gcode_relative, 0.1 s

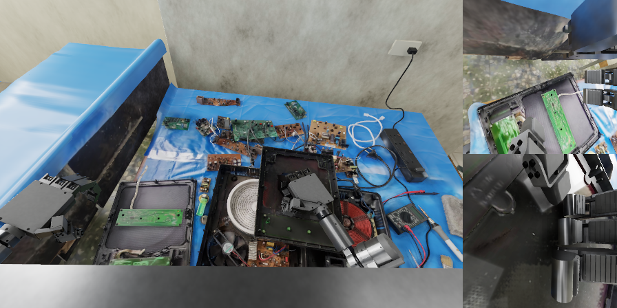R 428 -178 73, 13 36 -93, -99 14 -9, 0, tips -61 -84 119, -58 -90 114, -31 -92 92, -6 -90 64. L 296 415 215, -5 -1 -100, 98 19 -5, 77, tips -58 69 138, -74 156 130, -52 182 130, -11 105 32. Base. Camera 59 0 779, 62 1 -78, 1 -100 -1

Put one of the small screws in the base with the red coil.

T1 G91 G1 X0.0 Y-0.1 Z0.9
T2 G91 G1 X0.0 Y0.0 Z0.0 A0.0 B0.0 C0.0 S78.2
